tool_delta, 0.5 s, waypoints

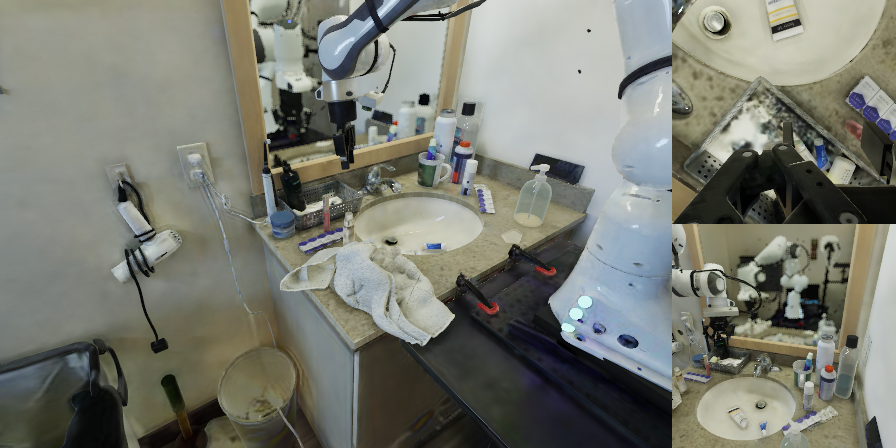R 29 331 870, 11 99 -10, -28 -7 -96, 53. Camera 512, -1 52 85, 100 1 0

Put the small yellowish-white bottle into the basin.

R392536564466469541499
